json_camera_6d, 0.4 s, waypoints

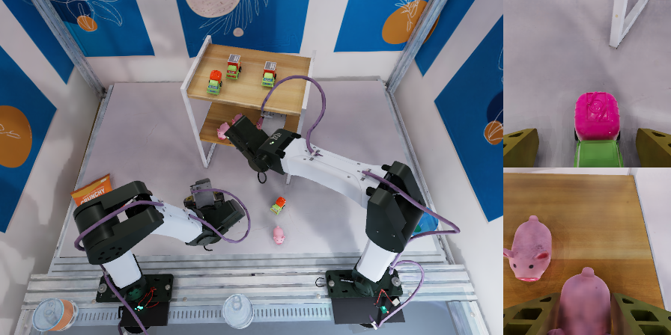R 62 -84 803, 22 -37 90, 97 20 -16, 31. L -153 92 907, -27 -47 84, 96 -24 17, 63. Camera 850, -1 -50 -87
{"right": {"position": [0.062, -0.084, 0.803], "rotation": [0.120, -0.909, -0.398, 0.968, 0.197, -0.157], "gripper": 0.031}, "left": {"position": [-0.153, 0.092, 0.907], "rotation": [-0.122, -0.853, -0.508, 0.956, -0.238, 0.170], "gripper": 0.063}}

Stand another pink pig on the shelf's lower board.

{"right": {"position": [0.056, -0.082, 0.812], "rotation": [0.109, -0.923, -0.369, 0.978, 0.167, -0.128], "gripper": 0.025}, "left": {"position": [-0.149, 0.087, 0.911], "rotation": [-0.146, -0.852, -0.502, 0.959, -0.247, 0.140], "gripper": 0.064}}
